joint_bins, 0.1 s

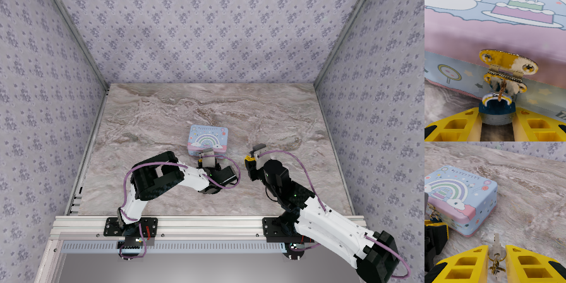R joints 43 36 17 -5 17 7, 230 -156 149, 83 38 -40, 42 -91 1, 13. L joints -66 118 57 -6 -59 -66, 284 18 14, 86 17 -47, 21 -98 2, 25. Camera -164 -8 945, 50 0 -86, 0 -100 0

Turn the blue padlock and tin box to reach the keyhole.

128 128 128 128 128 128 0 128 129 129 126 127 127 39
